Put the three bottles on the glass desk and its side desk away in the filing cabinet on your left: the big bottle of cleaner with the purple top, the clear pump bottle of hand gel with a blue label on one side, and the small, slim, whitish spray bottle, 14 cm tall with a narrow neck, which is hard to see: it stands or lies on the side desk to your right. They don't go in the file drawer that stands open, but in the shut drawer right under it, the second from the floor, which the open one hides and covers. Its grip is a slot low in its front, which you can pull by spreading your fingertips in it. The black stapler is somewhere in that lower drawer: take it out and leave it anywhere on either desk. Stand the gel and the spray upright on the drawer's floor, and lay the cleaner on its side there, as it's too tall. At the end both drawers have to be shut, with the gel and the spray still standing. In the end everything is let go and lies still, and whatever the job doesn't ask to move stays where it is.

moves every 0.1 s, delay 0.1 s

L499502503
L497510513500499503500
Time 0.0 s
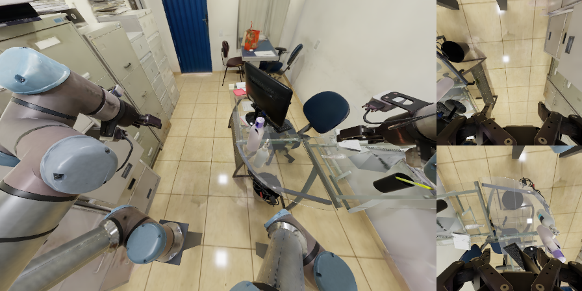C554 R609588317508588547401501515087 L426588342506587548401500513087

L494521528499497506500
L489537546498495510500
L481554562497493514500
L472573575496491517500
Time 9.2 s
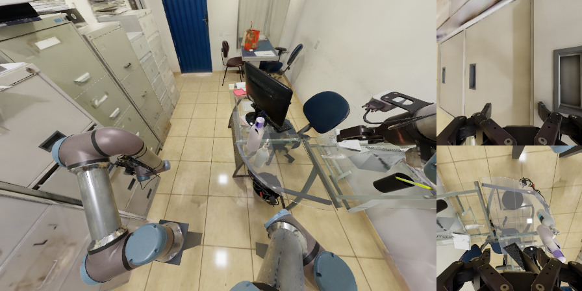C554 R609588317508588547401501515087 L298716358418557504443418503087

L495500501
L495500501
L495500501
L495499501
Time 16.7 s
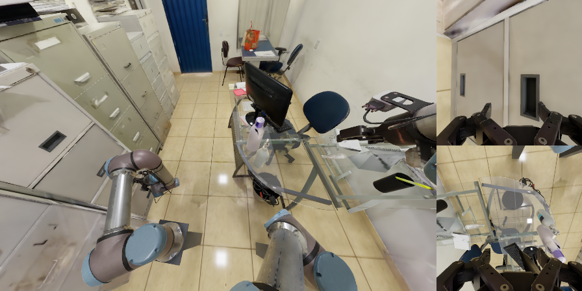C554 R609588317508588547401501515087 L298776347418557504443418503087

L500505497
L500503498
hold
hold
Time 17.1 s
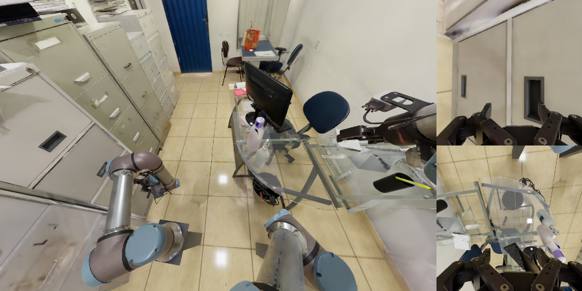C554 R609588317508588547401501515087 L298778346418557504443418503087

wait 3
L495502501
L491505501
L490506501
L488509501
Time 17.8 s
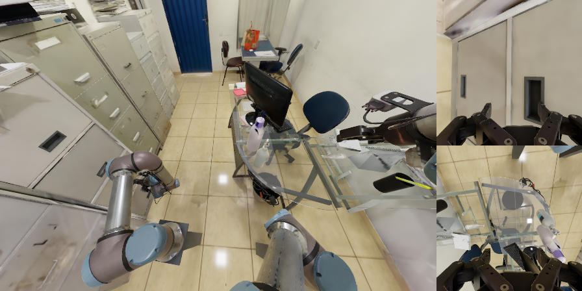C554 R609588317508588547401501515087 L297778346418557504443418503087

L488510500
L488510500
L488510500
L488509500
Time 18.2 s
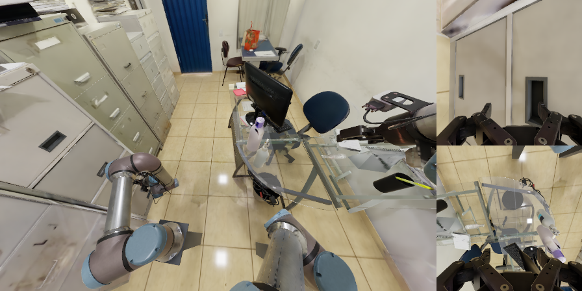C554 R609588317508588547401501515087 L294780347418557504443418503087

L489509500
L490508500
L491507500
L492507500
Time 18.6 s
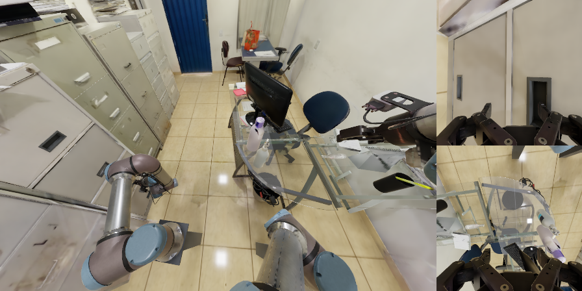C554 R609588317508588547401501515087 L291782347418557504443418503087

L493506500
L494506500
L495505500
L495505500
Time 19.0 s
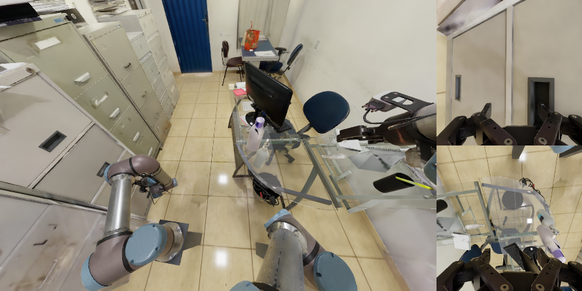C554 R609588317508588547401501515087 L289783347418557504443418503087

L496505500
L496504500
L496504500
L497504500
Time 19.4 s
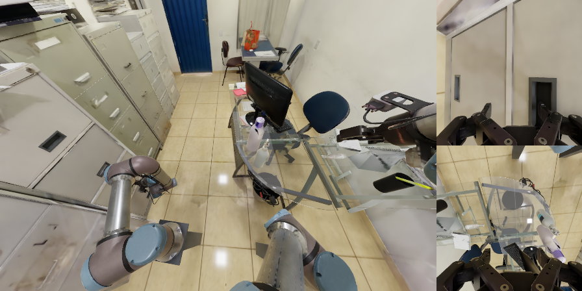C554 R609588317508588547401501515087 L288784347418557504443418503087

L497504499
L497504499
L497504499
L497504500
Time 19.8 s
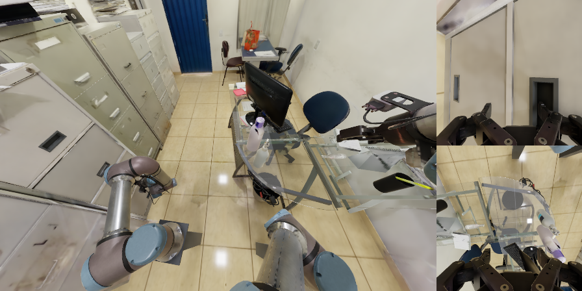C554 R609588317508588547401501515087 L288785347418557504443418503087

L497503500
L497503500
L497503500
L497503499
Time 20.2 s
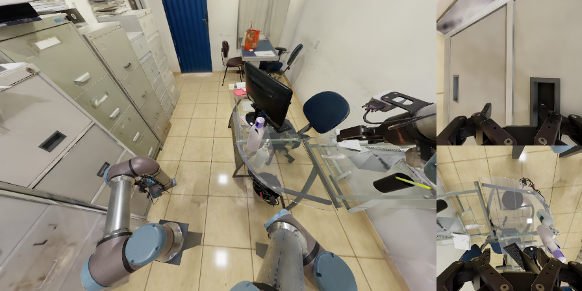C554 R609588317508588547401501515087 L287785347418557504443418503087

L498503499
L499502499
L499502499
hold
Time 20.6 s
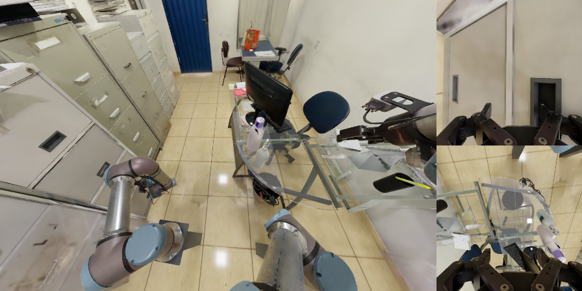C554 R609588317508588547401501515087 L286786347418557504443418503087

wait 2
L500501500
L498502500
L498503501
L497504501
L497504501
L497504500
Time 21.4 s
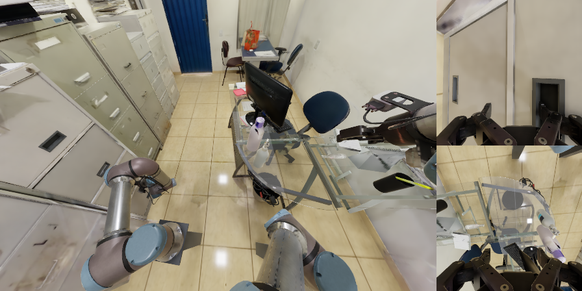C554 R609588317508588547401501515087 L286787347418557504443418503087

L498504500500500499500
L500503500
L501503500500500497500
L502503500500500496500
L503503500500500496500
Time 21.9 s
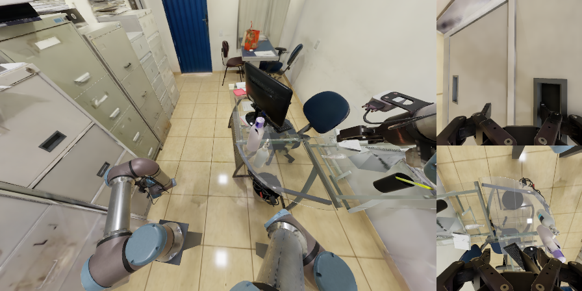C554 R609588317508588547401501515087 L285787347418557504443418503088

L505502499500500495500
L507501499499500495500
L508500499499500495500
L509500499499500496500
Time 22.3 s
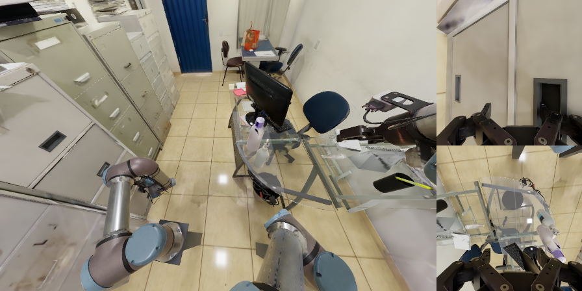C554 R609588317508588547401501515087 L286787347420560504440420502088

L508500499499500496500
L507501499499500496500
L506502499500500496500
L505502500500500497500
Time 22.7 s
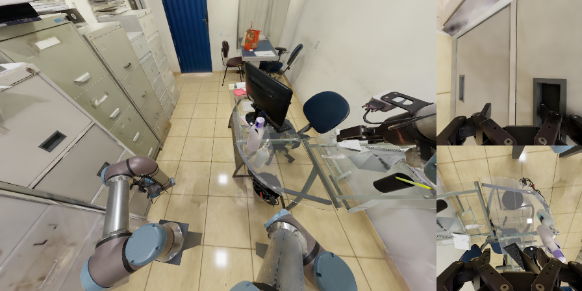C554 R609588317508588547401501515087 L287787347422562503438422503088

L504503500
L504503500
L504504500
L504504500
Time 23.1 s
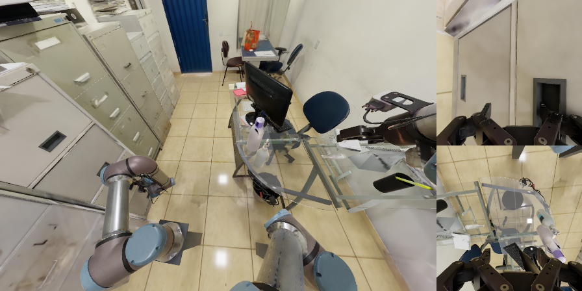C554 R609588317508588547401501515087 L288787347423563503437423502088

L504504499
L506504499
L507504499
L509504499
L510504499
L513504499
L515504499
L519503499
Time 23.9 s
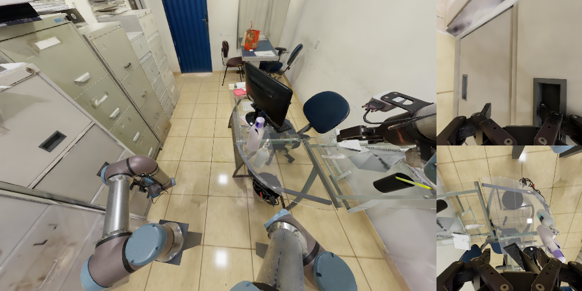C554 R609588317508588547401501515087 L289787347423563503437423502088

L523503498
L526503498
L528503498
L529503498
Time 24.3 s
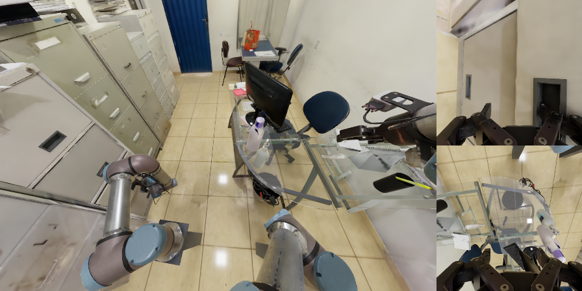C554 R609588317508588547401501515087 L293787347423563503437423502088

L525503499
L525503499
L525502499
L527502499
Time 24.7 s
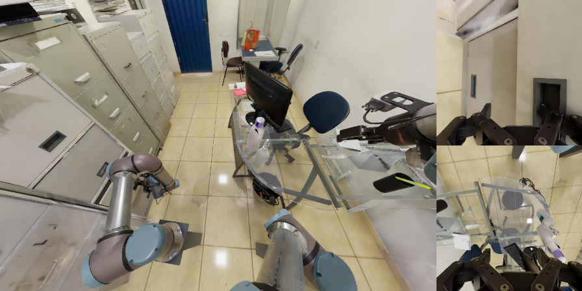C554 R609588317508588547401501515087 L299787346423563503437423502088

L528502499
L529502499
L525502499
L522498500
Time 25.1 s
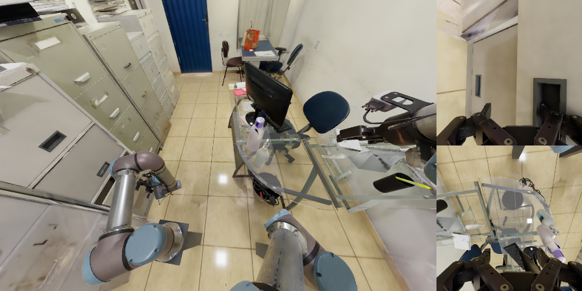C554 R609588317508588547401501515087 L305787346423563503437423502088

L519494500
L519489500
L518486500
L525473500
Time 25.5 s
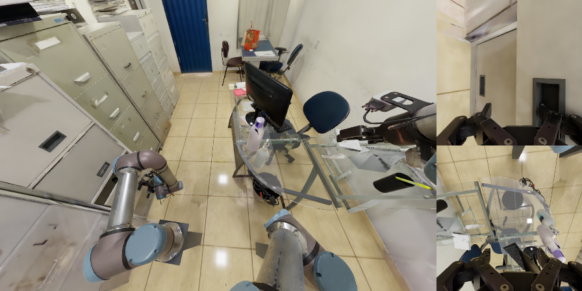C554 R609588317508588547401501515087 L310786345423564503436423503087

L532463500
L535447502500500497500
L536434504500500493500
L528423508499500487500
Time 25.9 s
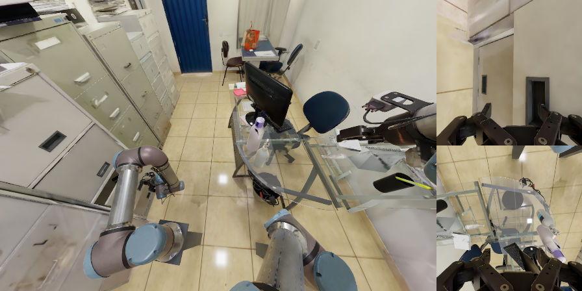C554 R609588317508588547401501515087 L316779345424565503435424503087

L520415510499500482500
L513411512499500478500
L508431509499500482500
L506430509500500481500
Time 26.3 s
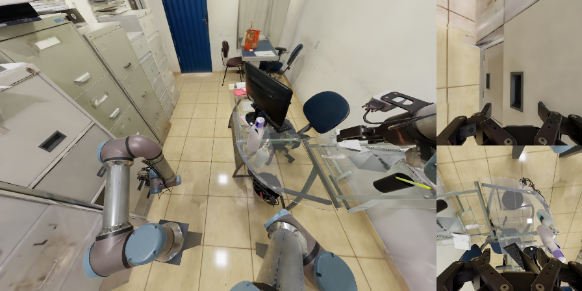C554 R609588317508588547401501515087 L322760348433574502426433504087

L505427509499500480500
L505420511499500478500
L505412512499500476500
L504430509500500482500
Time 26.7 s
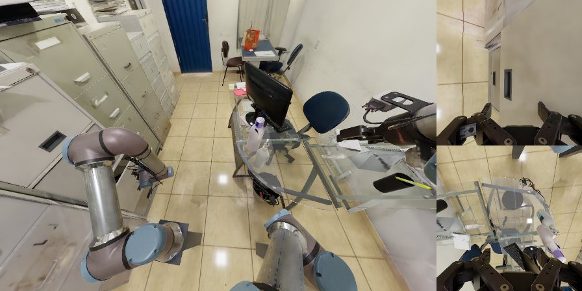C554 R609588317508588547401501515087 L323743351447585502416447504087

L504428509500500481500
L495427508500500483500
L487421509500500484500
L474422509500500488500
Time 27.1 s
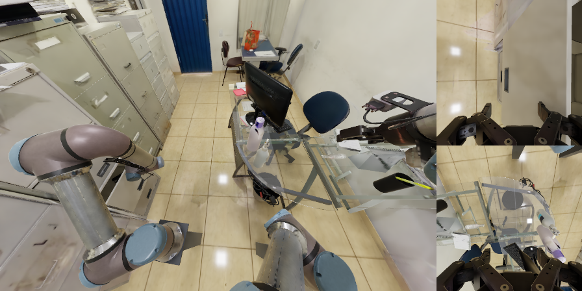C554 R609588317508588547401501515087 L323726353461592501408461504087

L465426507500500492500
L465441504500500496500
L469454503
L479469502
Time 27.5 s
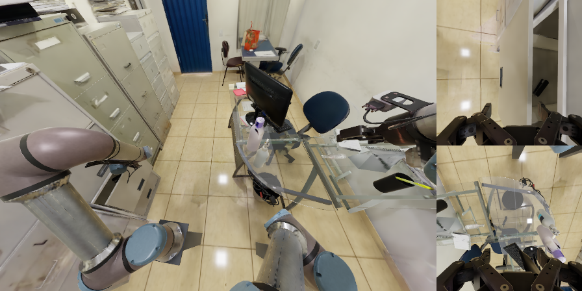C554 R609588317508588547401501515087 L316709355469595501405469504087

L487481501
L493489501
L496493501
L500500500
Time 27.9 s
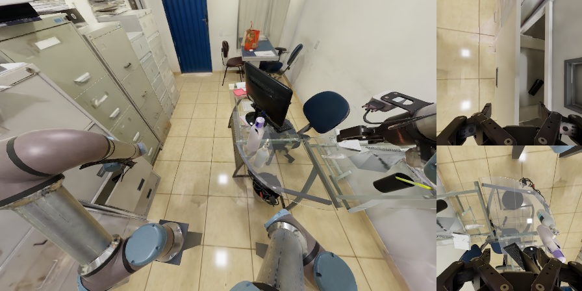C554 R609588317508588547401501515087 L312704355469595501405469504087

L500500500
hold
hold
hold
hold
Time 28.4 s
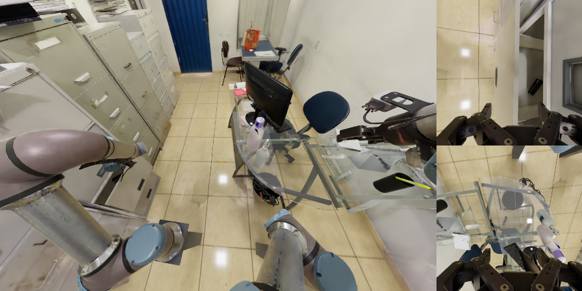C554 R609588317508588547401501515087 L312704355469595501405469504087

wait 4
L500504500
L501507500
L501512500
L501517500
L501520501
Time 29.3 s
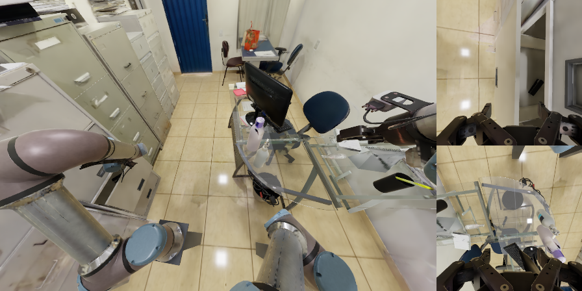C554 R609588317508588547401501515087 L312705355469595501405469504087

L501522501
L502523501
L502523501
L501523500
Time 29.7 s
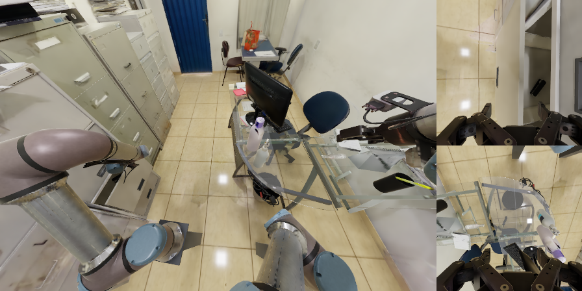C554 R609588317508588547401501515087 L313710355469595501405469504087

L501523500
L500523500
L499523500
L498523500
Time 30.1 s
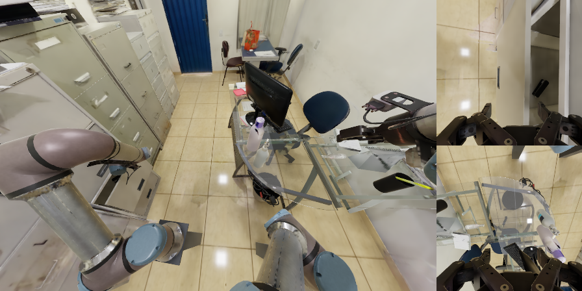C554 R609588317508588547401501515087 L313715355469595501405469504087

L497523501
L499520501
L500517501
L503512500
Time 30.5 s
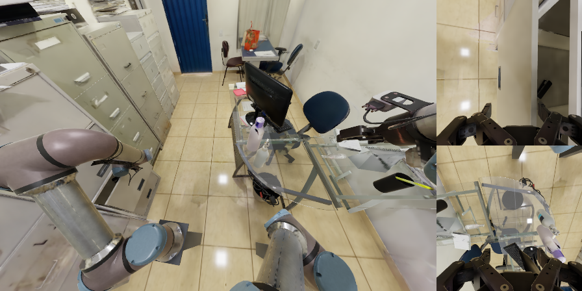C554 R609588317508588547401501515087 L313721355469595501405469504087

L505508500
L507505500
L508503500
L510502500
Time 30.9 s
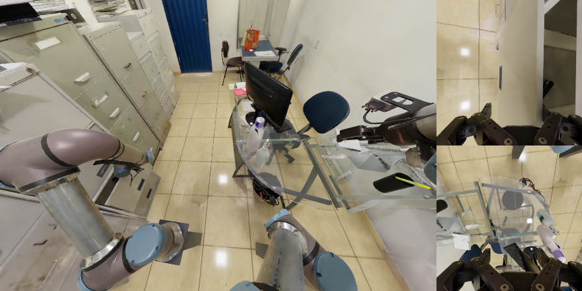C554 R609588317508588547401501515087 L313723355469595501405469504087

L512502500
L515501499
L517501499
L520500499
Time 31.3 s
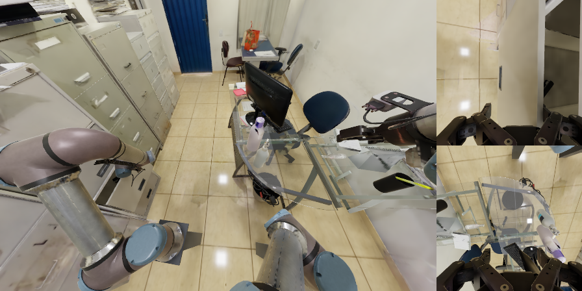C554 R609588317508588547401501515087 L316723355468595501405468504088

L522500499
L525500499
L525499499
L526499499
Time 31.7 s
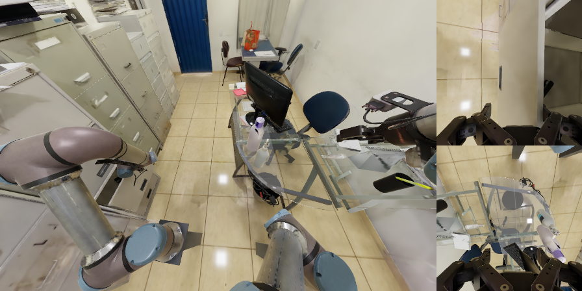C554 R609588317508588547401501515087 L320723354469595501405469504088

L526499499
L526499499
L526499500
L526498500
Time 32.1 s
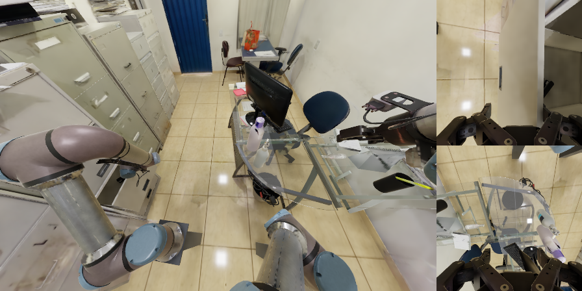C554 R609588317508588547401501515087 L326723354469595501405469504088

L526498500
L526498500
L523498500
L523498501
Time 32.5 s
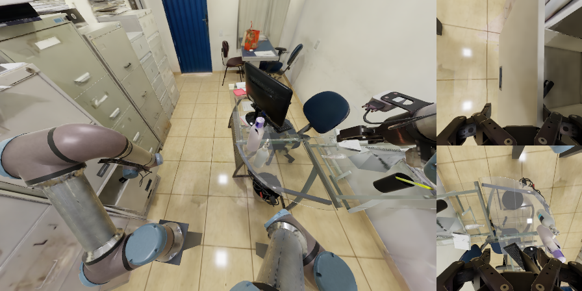C554 R609588317508588547401501515087 L332723354469595501405469504088

L523499501
L523500501
L524500501
L525500501
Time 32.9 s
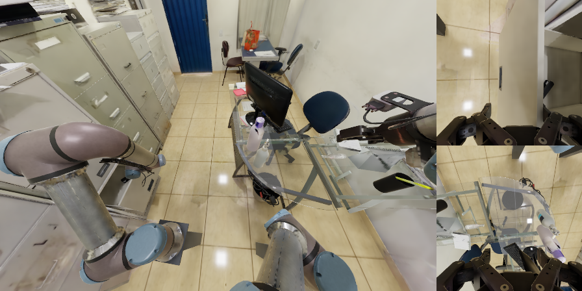C554 R609588317508588547401501515087 L338723353469595501405469504088

L526500501
L526500500
L525499500
L525499500
